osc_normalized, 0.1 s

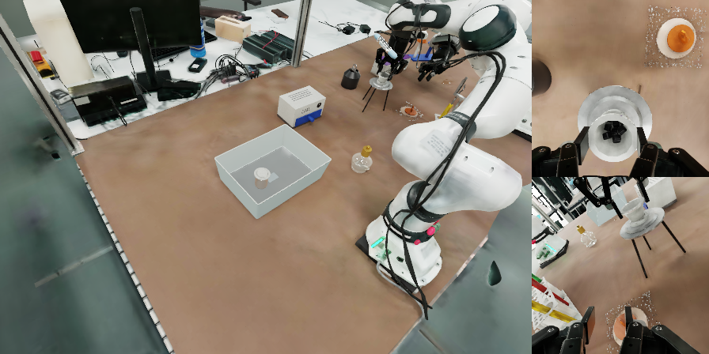R 391 -228 142, -10 88 -47, 85 -16 -50, 37. L 488 -32 169, -1 0 -100, -100 4 1, 56. Camera -57 1133 788, 48 -45 -76, -62 -78 7

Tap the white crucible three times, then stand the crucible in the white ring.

[0.000, 0.000, 0.000, 0.000, 0.000, 0.000, 0.16, 0.002, 0.002, 0.000, 0.000, 0.000, 0.000, 0.52]
